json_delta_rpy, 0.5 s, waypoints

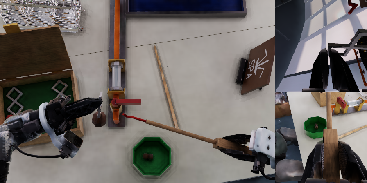R 188 -203 130, 36 84 -40, 92 -39 1, 20. L 294 54 231, 8 -97 24, 58 -15 -80, 4. Camera 72 8 930, 32 -5 -95, -16 -99 0

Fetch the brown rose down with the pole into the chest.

{"right": {"position": {"x": -0.6, "y": -1.9, "z": -0.8}, "rotation": {"roll": -0.6, "pitch": -0.1, "yaw": -0.2}, "grip": 0.00}, "left": {"position": {"x": 23.2, "y": 24.1, "z": -4.0}, "rotation": {"roll": 13.9, "pitch": 9.0, "yaw": 15.7}, "grip": 0.00}}
